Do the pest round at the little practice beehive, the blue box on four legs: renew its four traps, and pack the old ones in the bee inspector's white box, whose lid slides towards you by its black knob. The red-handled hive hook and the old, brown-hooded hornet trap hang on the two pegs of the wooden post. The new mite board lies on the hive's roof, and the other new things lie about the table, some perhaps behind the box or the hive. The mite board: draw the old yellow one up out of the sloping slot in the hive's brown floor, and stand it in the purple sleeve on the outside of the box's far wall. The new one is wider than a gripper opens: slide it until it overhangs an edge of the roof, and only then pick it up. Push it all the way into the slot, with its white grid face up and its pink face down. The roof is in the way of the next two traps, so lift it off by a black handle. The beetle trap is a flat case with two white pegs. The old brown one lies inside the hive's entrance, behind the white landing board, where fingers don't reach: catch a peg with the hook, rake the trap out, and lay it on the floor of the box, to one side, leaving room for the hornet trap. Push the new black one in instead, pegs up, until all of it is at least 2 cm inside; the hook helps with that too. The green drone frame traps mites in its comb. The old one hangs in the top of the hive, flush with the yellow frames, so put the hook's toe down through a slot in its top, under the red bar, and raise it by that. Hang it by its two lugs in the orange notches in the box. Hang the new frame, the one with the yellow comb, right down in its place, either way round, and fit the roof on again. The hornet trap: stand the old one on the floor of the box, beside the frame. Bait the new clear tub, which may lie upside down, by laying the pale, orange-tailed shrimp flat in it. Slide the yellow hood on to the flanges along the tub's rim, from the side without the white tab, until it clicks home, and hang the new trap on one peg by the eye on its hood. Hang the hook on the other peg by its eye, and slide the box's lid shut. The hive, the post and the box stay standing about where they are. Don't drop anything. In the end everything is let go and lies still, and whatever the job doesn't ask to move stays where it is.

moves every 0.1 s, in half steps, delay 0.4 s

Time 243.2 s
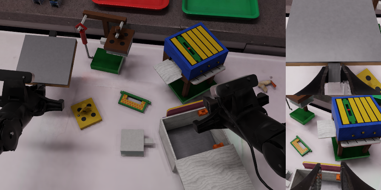C560 R537630330466556576591501540023 L435647344499558581600505497016

L459582496486490501490
L459590494484490500490
L455604491482488498490
L467588491484492498490
L475590495484496498490
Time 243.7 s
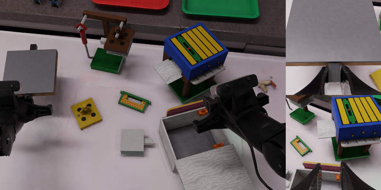C560 R537630330466556576591501540023 L426657343491562578600503509016

L480598498483496496490
L484596498483498494490
L494586497485500495490
L500576496490504497490
L504570496494506501490
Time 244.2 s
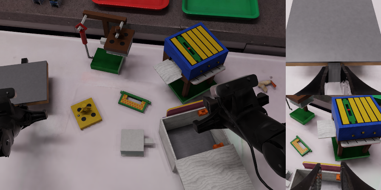C560 R537630330466556576591501540023 L418670343486569571598501519016

L503564494494504501490
L505554491494504501490
L507544487492504501490
L506538483492504501490
L506538481490506501490
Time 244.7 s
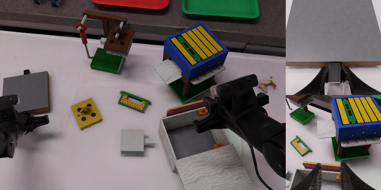C560 R537630330466556576591501540023 L417681343486571569598499521016

L506538481490506501490
L506536481490506501490
L508534481490504499490
L503514494494502499490
L501496506498500498490
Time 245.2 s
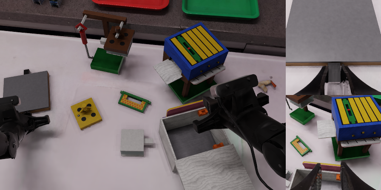C560 R537630330466556576591501540023 L416682344486570570598499521016

L500498504
hold
hold
hold
hold
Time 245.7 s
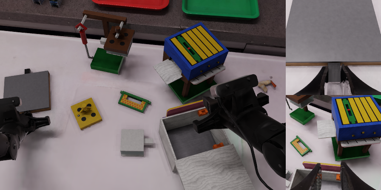C560 R537630330466556576591501540023 L416682344486569571598500520016

hold
hold
hold
hold
L500502500500500500519
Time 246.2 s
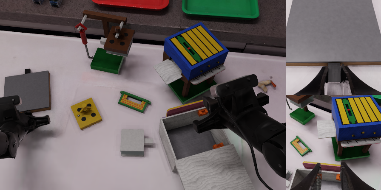C560 R537630330466556576591501540023 L416682345486570570598500520016

L500502500500500500519
L500500500500500500515
L498498502
L498496504
L498496504
L498496504
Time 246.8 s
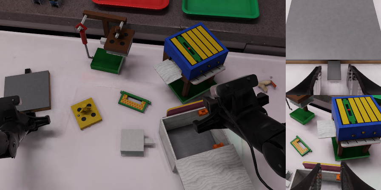C560 R537630330466556576591501540023 L416683344486571569598499520033

L501478494
L505460485
L513444489503490490500
L521442494502480480500
L527454509503472468500
L527462523506468463500
L525468532506466461500
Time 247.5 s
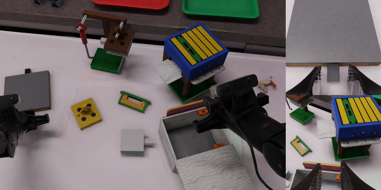C560 R537630330466556576591501540023 L417677344486569571598499520033

L524472534506466459500
L524472534506466459500
L526472534506466457500
L527476531504468457500
L527478529502468458500
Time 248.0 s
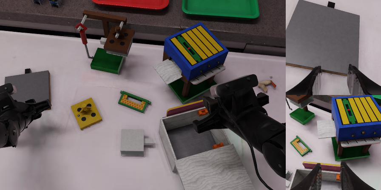C560 R537630330466556576591501540023 L422671348487571569590478539033

L527478527502468458500
L527480527500470458500
L527482527499470456500
L527482525499470456500
L529482525499472454500
